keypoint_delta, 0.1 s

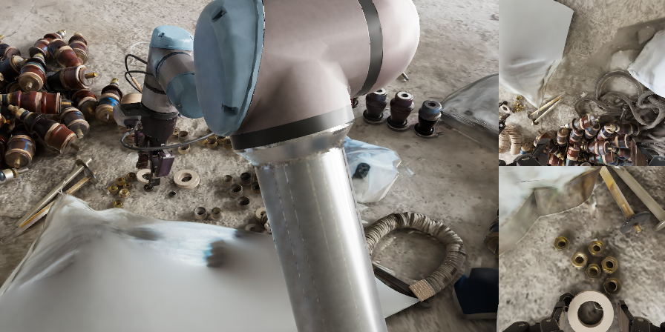R -217 694 728, -26 96 -14, -53 -2 85, 59. L -489 301 354, -13 88 46, -95 2 -31, 88. Camera 714, 0 68 74, 100 0 0

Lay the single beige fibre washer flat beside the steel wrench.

R501504500498499503503499495
